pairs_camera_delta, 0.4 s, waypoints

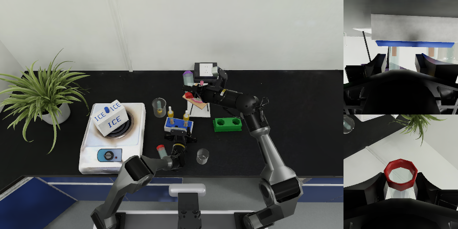R 66 -91 756, -77 -27 59, -58 -12 -81, 38. L 56 76 1074, 16 -61 78, -99 -10 12, 49. Camera 998, -2 -57 -82

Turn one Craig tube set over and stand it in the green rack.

R: position x=+0 y=-1 z=-1 rotation rx=-0.1 ry=+0.0 rz=-0.2 grip=-38 | L: position x=+30 y=-39 z=+0 rotation rx=+8.2 ry=+1.9 rz=+5.7 grip=-1
